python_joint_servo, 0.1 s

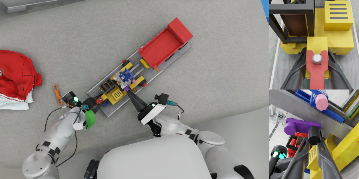R joints -25 -12 65 28 85 16 -40, 277 -5 70, 89 46 1, 24 -43 -87, 10. L joints -49 42 -84 22 -45 -18 -13, 282 95 49, 40 -77 -50, -89 -46 0, 18. Camera 204 9 1023, 9 -3 -100, -22 -97 1
right.servo_j([-0.430, -0.215, 1.130, 0.494, 1.480, 0.282, -0.695])
right.gripper.move(0.010)
left.servo_j([-0.857, 0.727, -1.467, 0.376, -0.793, -0.315, -0.224])
left.gripper.move(0.018)

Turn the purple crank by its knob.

right.servo_j([-0.430, -0.229, 1.126, 0.479, 1.484, 0.278, -0.690])
right.gripper.move(0.000)
left.gripper.move(0.000)
